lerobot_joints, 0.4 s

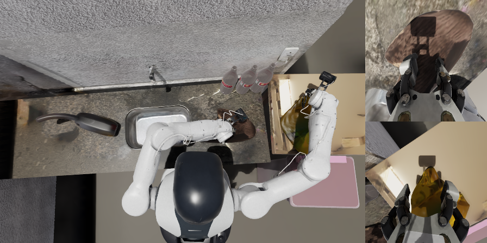R joints -151 26 149 -54 12 19 52, 542 -663 154, 45 -32 -83, -51 -86 6, 82. L joints 155 106 -151 -78 -39 23 -32, 370 -215 70, 25 -36 -90, -82 -57 0, 40. Camera 154 -5 1357, 18 6 -98, 2 -100 -6
{"right_j1.pos": -151.3, "right_j2.pos": 25.9, "right_j3.pos": 149.0, "right_j4.pos": -53.5, "right_j5.pos": 11.9, "right_j6.pos": 18.5, "right_j7.pos": 51.9, "right_grip.pos": 68, "left_j1.pos": 155.3, "left_j2.pos": 106.2, "left_j3.pos": -151.0, "left_j4.pos": -77.6, "left_j5.pos": -39.1, "left_j6.pos": 23.4, "left_j7.pos": -31.7, "left_grip.pos": 33}

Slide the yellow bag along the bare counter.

{"right_j1.pos": -151.1, "right_j2.pos": 31.0, "right_j3.pos": 146.8, "right_j4.pos": -55.9, "right_j5.pos": 9.6, "right_j6.pos": 33.2, "right_j7.pos": 54.8, "right_grip.pos": 67, "left_j1.pos": 155.3, "left_j2.pos": 106.2, "left_j3.pos": -151.0, "left_j4.pos": -77.6, "left_j5.pos": -39.1, "left_j6.pos": 23.4, "left_j7.pos": -31.7, "left_grip.pos": 33}
